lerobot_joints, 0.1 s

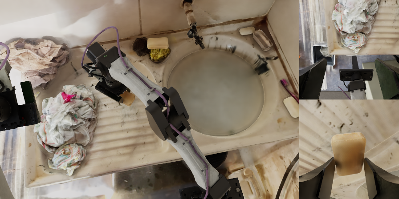R joints 31 145 134 -74 0 -17, 411 9 39, 8 5 -100, 75 -66 2, 50. L joints 12 84 111 -88 6 10, 268 273 316, 49 -1 -87, 0 -100 1, 87. Camera -10 -13 946, 39 -7 -92, -19 -98 0
{"right_j1.pos": 31.3, "right_j2.pos": 144.6, "right_j3.pos": 133.5, "right_j4.pos": -73.8, "right_j5.pos": 0.1, "right_j6.pos": -17.1, "right_grip.pos": 58, "left_j1.pos": 11.6, "left_j2.pos": 84.4, "left_j3.pos": 111.0, "left_j4.pos": -88.2, "left_j5.pos": 5.8, "left_j6.pos": 9.7, "left_grip.pos": 100}

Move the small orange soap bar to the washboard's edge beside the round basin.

{"right_j1.pos": 31.0, "right_j2.pos": 140.0, "right_j3.pos": 126.0, "right_j4.pos": -70.8, "right_j5.pos": 0.2, "right_j6.pos": -16.7, "right_grip.pos": 51, "left_j1.pos": 11.6, "left_j2.pos": 83.4, "left_j3.pos": 108.5, "left_j4.pos": -87.1, "left_j5.pos": 6.5, "left_j6.pos": 11.9, "left_grip.pos": 100}
